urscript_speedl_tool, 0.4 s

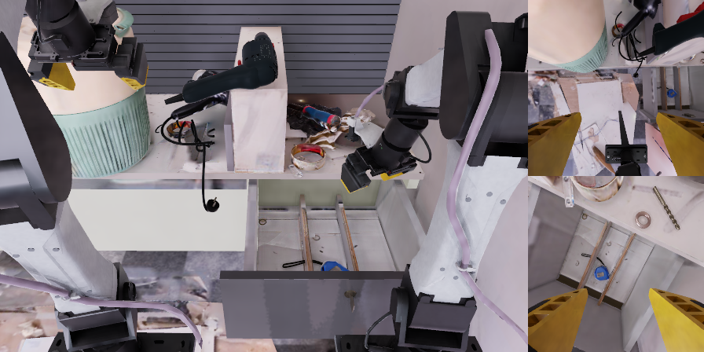R 217 485 600, -15 95 29, 90 1 44, 79. L -248 237 535, 2 88 47, 100 -1 -2, 94. Camera 544, 0 62 79, 100 0 0

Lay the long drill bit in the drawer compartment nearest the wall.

speedl(in_tool([0.135, 0.169, -0.028, 0.39, 0.09, -1.00]), a=5) # right
rq_move(40) # right
speedl(in_tool([0.000, 0.000, 0.000, 0.00, 0.00, 0.00]), a=5) # left
rq_move(0) # left
